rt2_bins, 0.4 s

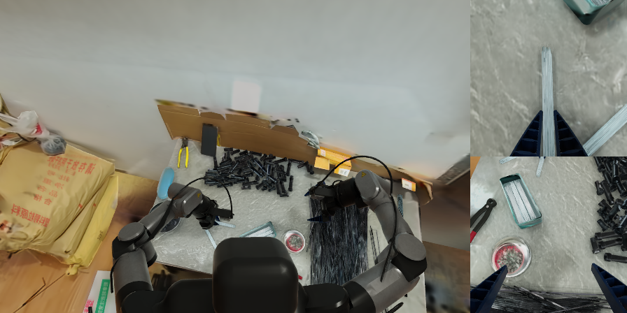R 394 -311 172, 2 59 -81, 100 -4 0, 98. L 393 57 17, -10 -41 -91, -97 24 -1, 12. Camera -12 15 1313, 49 -3 -87, -4 -100 2

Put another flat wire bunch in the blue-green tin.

0 128 128 128 128 128 128 9 126 127 153 128 129 131 255
